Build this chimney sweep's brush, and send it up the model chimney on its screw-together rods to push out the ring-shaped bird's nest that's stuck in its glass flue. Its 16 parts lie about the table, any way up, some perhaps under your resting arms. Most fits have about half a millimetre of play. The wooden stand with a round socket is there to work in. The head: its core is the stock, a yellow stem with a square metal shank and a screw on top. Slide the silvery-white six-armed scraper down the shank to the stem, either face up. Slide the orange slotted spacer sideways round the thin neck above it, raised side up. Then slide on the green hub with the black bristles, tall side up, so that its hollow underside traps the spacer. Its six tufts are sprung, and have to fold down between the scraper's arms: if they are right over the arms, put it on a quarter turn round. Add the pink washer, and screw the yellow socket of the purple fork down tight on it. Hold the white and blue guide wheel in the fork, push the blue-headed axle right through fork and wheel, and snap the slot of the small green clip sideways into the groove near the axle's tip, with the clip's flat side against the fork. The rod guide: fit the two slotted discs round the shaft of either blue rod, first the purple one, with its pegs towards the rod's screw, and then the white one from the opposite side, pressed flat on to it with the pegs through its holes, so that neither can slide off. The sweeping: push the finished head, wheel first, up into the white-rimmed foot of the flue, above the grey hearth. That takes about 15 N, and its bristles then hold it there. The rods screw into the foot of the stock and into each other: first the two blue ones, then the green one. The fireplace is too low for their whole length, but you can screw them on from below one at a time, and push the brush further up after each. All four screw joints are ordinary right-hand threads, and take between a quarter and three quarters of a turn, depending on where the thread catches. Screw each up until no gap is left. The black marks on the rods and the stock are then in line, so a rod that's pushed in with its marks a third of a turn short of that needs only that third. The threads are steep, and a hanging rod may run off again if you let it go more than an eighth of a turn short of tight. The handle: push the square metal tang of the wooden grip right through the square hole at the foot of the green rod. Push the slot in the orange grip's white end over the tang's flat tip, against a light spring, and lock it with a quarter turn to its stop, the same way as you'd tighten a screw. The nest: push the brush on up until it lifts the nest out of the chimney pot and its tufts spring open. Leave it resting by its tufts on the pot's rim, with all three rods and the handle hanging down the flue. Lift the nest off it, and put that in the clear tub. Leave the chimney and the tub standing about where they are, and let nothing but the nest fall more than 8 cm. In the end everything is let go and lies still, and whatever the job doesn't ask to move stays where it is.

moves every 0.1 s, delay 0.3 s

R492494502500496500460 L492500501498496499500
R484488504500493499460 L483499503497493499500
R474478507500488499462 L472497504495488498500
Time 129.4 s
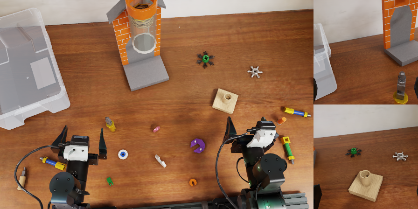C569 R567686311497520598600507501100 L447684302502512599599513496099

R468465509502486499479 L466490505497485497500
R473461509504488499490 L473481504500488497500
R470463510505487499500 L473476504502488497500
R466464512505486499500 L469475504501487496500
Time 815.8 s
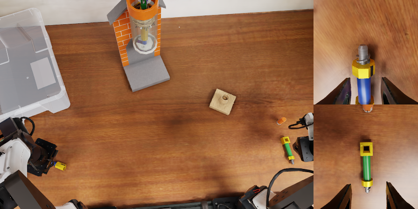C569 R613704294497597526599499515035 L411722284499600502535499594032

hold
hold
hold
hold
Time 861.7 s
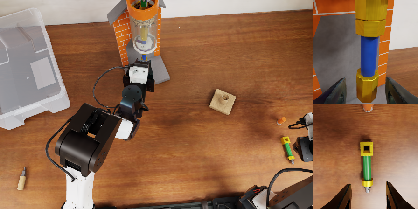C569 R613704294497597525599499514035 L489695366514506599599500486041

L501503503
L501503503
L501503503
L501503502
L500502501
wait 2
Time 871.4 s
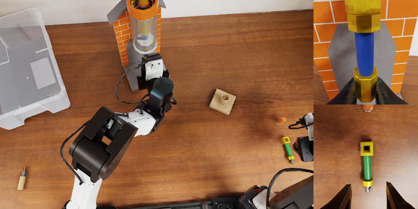C569 R613704294497597525599499514035 L491691366472511595596503528020

L500472500506500495490
L500472500506500495490
L500472500506500495490
L500472500506500495490
L499475500506499496490
L499483500504499497490
L499493500502499498490
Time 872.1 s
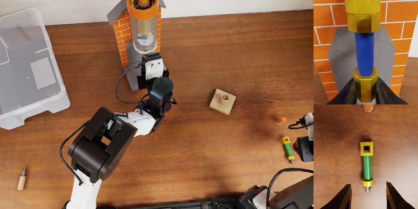C569 R613704294497597525599499514035 L491688366473510596596501527020

L499496501
L499496501
L499496501
L499496501
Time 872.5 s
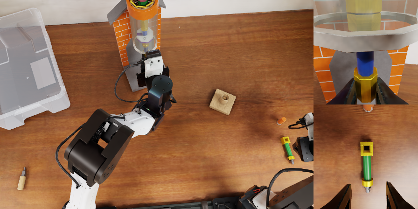C569 R613704294497597525599499514035 L491685366474508596596500526020

L499496501
L499494501
L499491501
L499489502502500498490
L499487502
L499491502
L499495502
L499497502
L499497502
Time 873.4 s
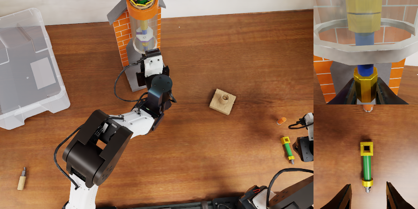C569 R613704294497597525599499514035 L491683366474507596597499526020

L499497502
L499497502
L499497502
L499497502
L500498502
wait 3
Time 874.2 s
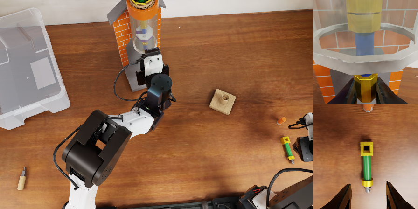C569 R613704294497597525599499514035 L491682367474507596597498526020

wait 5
L499502500
L499505500
L499508500
L499511500
L499514499
L498515499
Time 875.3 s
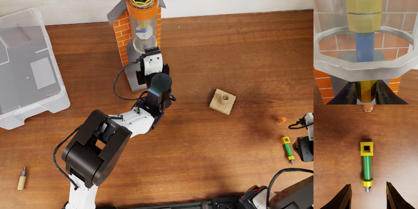C569 R613704294497597525599499514035 L491682367474506596597497526020

L497516499
L497517499498498501490
L497517499498498501490
L497517499497498501490
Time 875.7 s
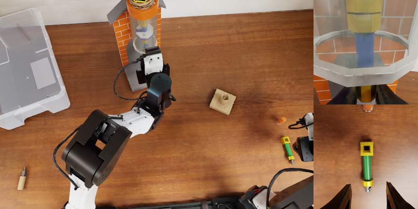C569 R613704294497597525599499514035 L492681367476505597597496524020

L497517499497498501490
L497517499498498501490
L497517499497498501490
L497517499497498501490
L497517499497498501490
L497517499497498501490
L497517499497498501490
L496517499497498501490
L497517499497498501490
L497517499498498501490
L497517499498498501490
L497517499497498501490
L497517499497498502490
L497517499497498501490
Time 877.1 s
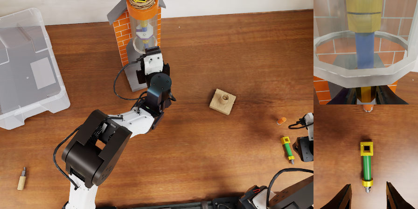C569 R613704294497597525599499514035 L492681367476505597597496524020

L497517499497498501490
L497517499497498501490
L496517499497498501490
L497517499497498501490
L497516499497498501490
L497516499497498501490
L497516499497498501490
L497516499497498501490
L497516499497498501490
L497516499497498501490
L497516498497499502490
L497515498497499502490
L497515498497499502490
L497515498497499502490
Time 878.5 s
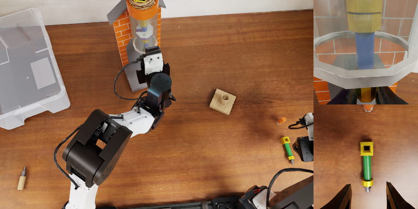C569 R613704294497597525599499514035 L492681367475504597597495525020

L497515498497499502490
L497515498497499502490
L497515498496499502490
L497515497496499502490
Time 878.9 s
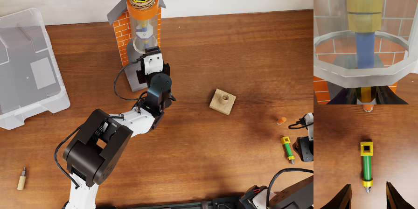C569 R613704294497597525599499514035 L492681367475504597597495525020

L497514498497499502490
L497514497496499502490
L497514498496499502490
L497514498496499502490
L497514498497499502490
L497514497497499502490
L497514497496499502490
L497515497496499502490
L497514498496499502490
L497514498496499502490
L497514497497499502490
L497514497496499502490
L497514498496499502490
L497514498496499502490
L497514498496499502490
L497514498497499502490
L497514498497499502490
L497514498496499502490
L497514498496499502490
L497514498496499502490
L497514498496499502490
L497514498496499502490
L497514498497499502522
L497514498497499502522
L500514498496501504514
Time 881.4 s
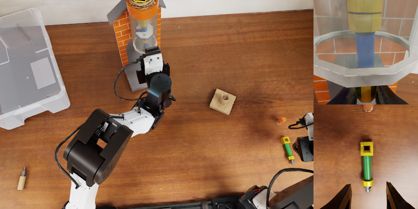C569 R613704294497597525599499514035 L492681367475504597597495525020

L504516498494503507500
L506516499494505508500
L507515499494505508500
L508516499494505509500
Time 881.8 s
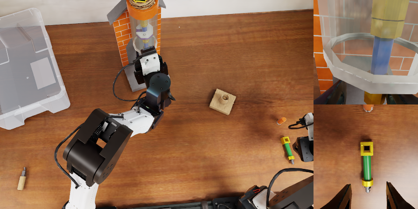C569 R613704294497597525599499514035 L489680367470503596595489530041

L508516499494505509500
L508516499494505509500
L508516499494505509500
L508516499494505509500
L508516499494505509500
L508515499494505508500
L507512498495505507500
L506509498496504505500
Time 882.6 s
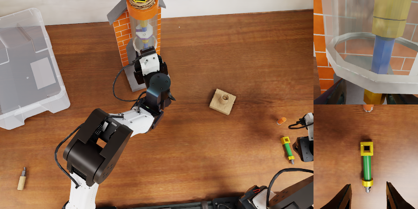C569 R613704294497597525599499514035 L489681367470503595595489530041

L505508498497504504500
L505508498497504504500
L505508498497504504500
L505508498497503503500
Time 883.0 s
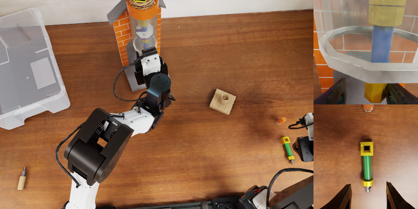C569 R613704294497597525599499514035 L489682367471504595595492530041

L504508498497503503500
L504508498497503503500
L504508498497503503500
L504508498497503503500
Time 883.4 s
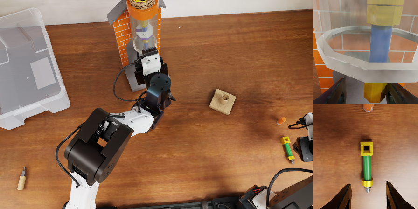C569 R613704294497597525599499514035 L489682367471504596595493529041

L504508498497503503500
L504507498498503503500
L503506498498502502500
L501506498
L500505498
L500505498
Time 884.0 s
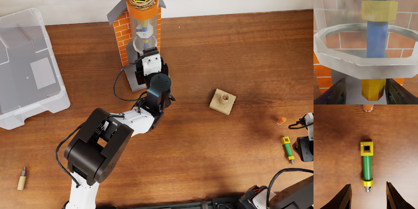C569 R613704294497597525599499514035 L490683367472505596596495528041

L500505498
L500505498
L500505498
L500504498
L500502499
hold
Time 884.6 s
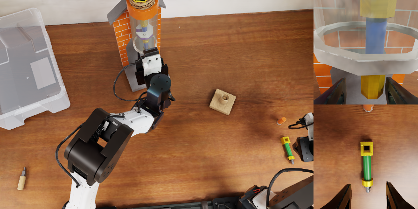C569 R613704294497597525599499514035 L490683367473505596596495527041

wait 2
L502500494
L503500487
L505498482
L506492480
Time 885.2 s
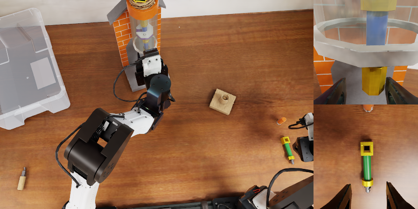C569 R613704294497597525599499514035 L490684367473506596596496527041

L504484486504499497500
L501478487505498497500
L499475487506497496500
L499474487505497496500
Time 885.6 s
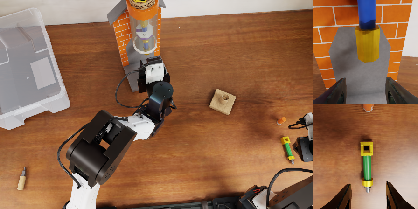C569 R613704294497597525599499514035 L492690362476510596597501524041

L499474489505497496500
L499474489505497496500
L499477489505497496500
L499478488505497496500
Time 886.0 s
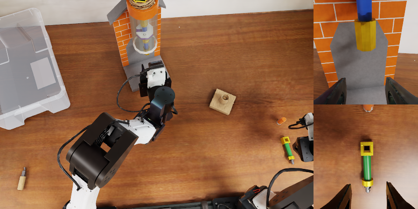C569 R613704294497597525599499514035 L493690359476510597597501524041

L499478490505497496500
L498476492505497495500
L497475495506497495500
L496475496506497495500
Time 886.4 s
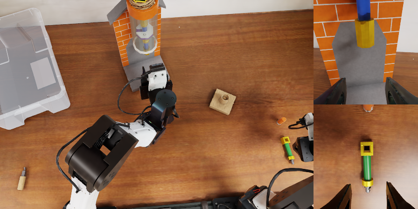C569 R613704294497597525599499514035 L494690356476510596597502524041

L497477496505497495500
L497477497505497495500
L497477497505498495500
L498477497505498496500
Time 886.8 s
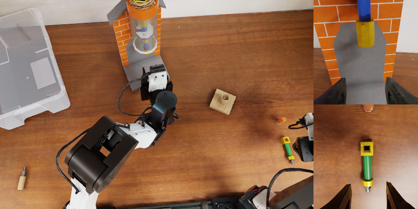C569 R613704294497597525599499514035 L494689356476510596597502524041

L498477497505498496500
L498478497505498496500
L498478497505498495500
L498478497505498495500
L498478497505498495500
L498478497505498496500
L500500500500500500500
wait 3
L499498499
L500497499499500499500
L501495497497501499500
L501490496496502497500
L502480494496503493500
L502470491497503490500
L502466489497503488500
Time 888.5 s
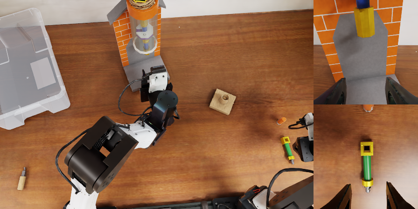C569 R613704294497597525599499514035 L494693355475515596597508524041

L500468486496503487500
L499471482495502487500
L498472480494501486500
L496473478494500486500
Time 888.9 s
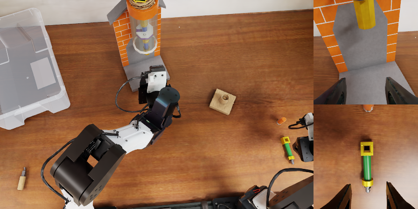C569 R613704294497597525599499514035 L493692352478528593597511519041

L496474478496500486500
L497473480497499486500
L497477481498499488500
L498480485499499490500
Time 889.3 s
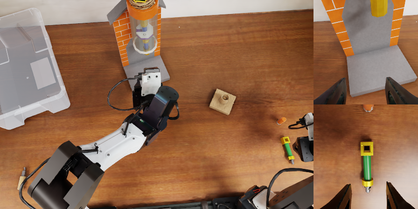C569 R613704294497597525599499514035 L490690344480543588598510517041

L500481490501499491500
L501483495503499492500
L502484498504499493500
L502485498504499495500
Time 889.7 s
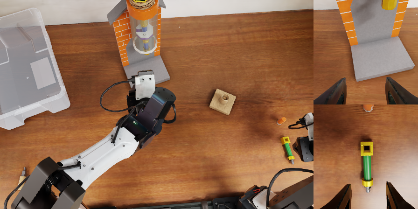C569 R613704294497597525599499514035 L487687337483551584598505517041

L502485498504499496500
L501484499504499496500
L501484499504499496500
L501484499504499496500
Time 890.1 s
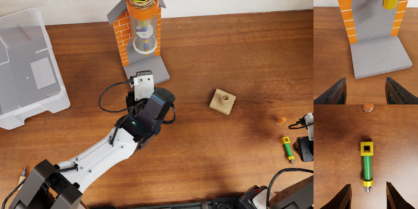C569 R613704294497597525599499514035 L487687337483552584598503518041

L501484499504499496500
L501484499504499496500
L501484499504499496500
L501486500504499497500
L500491500
L500495501
L499496501
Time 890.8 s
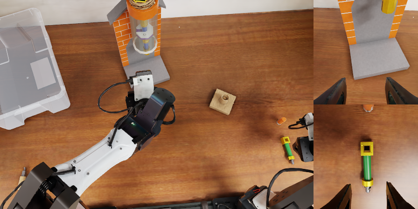C569 R613704294497597525599499514035 L488685337485551585598500518041

L499496501
L499496501
L499496501
L499496501
L499496501
L499497501
L499497501
L500498501
L500498501
L500498501
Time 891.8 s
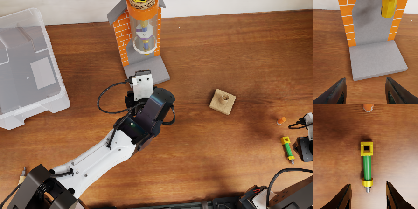C569 R613704294497597525599499514035 L488684337485550585598499518041

hold
hold
L500498501
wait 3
L492501502497501504494
L484503504494502508494
L471506505489504513500
L462508507486505516500
L475503507490506511500
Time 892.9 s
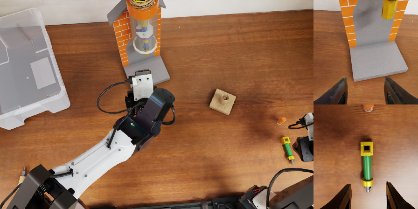C569 R613704294497597525599499514035 L487684337484550585598501518037

L477502506489508511500
L472503504486509512500
L476501504489508509500
L476500503489509509500
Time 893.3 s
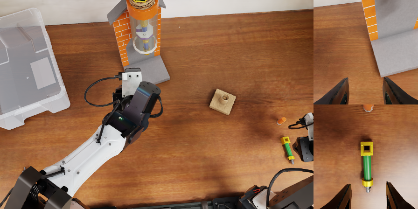C569 R613704294497597525599499514035 L475687337476557578597518516036

L473502500486510510500
L476501501488508508500
L476500500487510507500
L473501497485511507500
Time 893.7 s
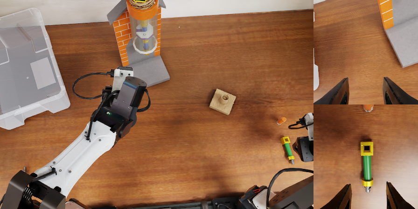C569 R613704294497597525599499514035 L465689336472565571595531508036

L476500498488510506500
L476500496487511505500
L473501492484512505500
L477500493487510504500
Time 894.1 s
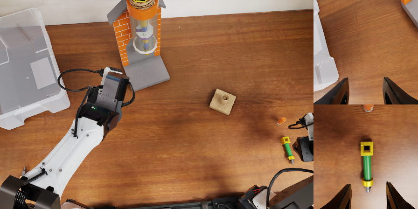C569 R613704294497597525599499514035 L454692334469572561591541498036

L478498492487512502500
L476499487485513501500
L477498489487512501500
L478499490489510499500
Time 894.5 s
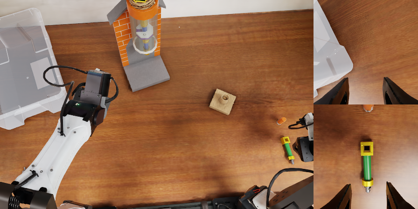C569 R613704294497597525599499514035 L444693330467579551587546484036

L475500487488508498500
L469502484488506497500
L480499492492506497500
L481499492494504496500
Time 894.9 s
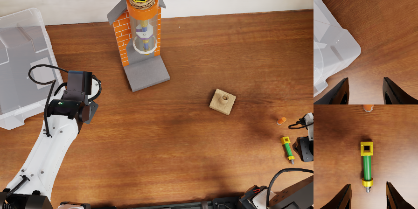C569 R613704294497597525599499514035 L435695324468586540585545471036

L477501489494501495500
L468503483493498495500
L478501489495499496500
L480502487495499495500
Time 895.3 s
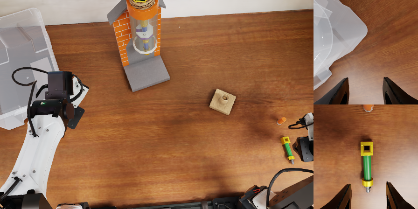C569 R613704294497597525599499514035 L423696317468590529585541466036

L477503483495498494500
L471504478494496493500
L480503484496498494500
L483503482496499493500
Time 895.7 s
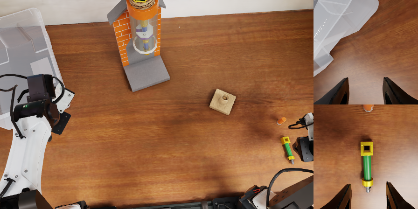C569 R613704294497597525599499514035 L415697312468592522587538468036

L481504478496498492500
L476505472495496491500
L485504480496498492500
L488504479497498491500
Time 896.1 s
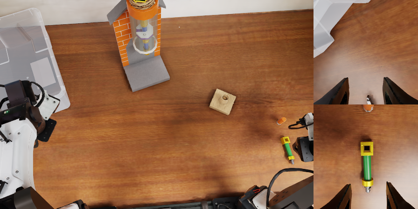C569 R613704294497597525599499514035 L406699304470594514590533472036

L486505475497497490500
L482506469497495489500
L489505479498498491500
L492505478499498490500
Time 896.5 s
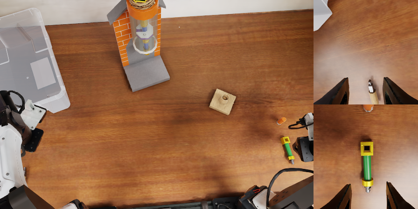C569 R613704294497597525599499514035 L399700295474596507594527477036

L492506473499497489500
L489506466499495488500
L492507465500495487500
L496507465501495486500
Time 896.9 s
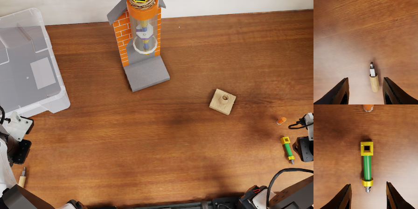C569 R613704294497597525599499514035 L393701284480598501596520483036

L498507470502496487500
L501514479503498489500
L503519487504499490500
L507524490503499490500
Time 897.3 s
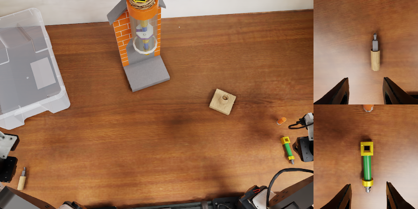C569 R613704294497597525599499514035 L388701271488599497599512493036

L509526492502499489500
L510522495502500490500
L509520498502500491500
L509519500503500492500
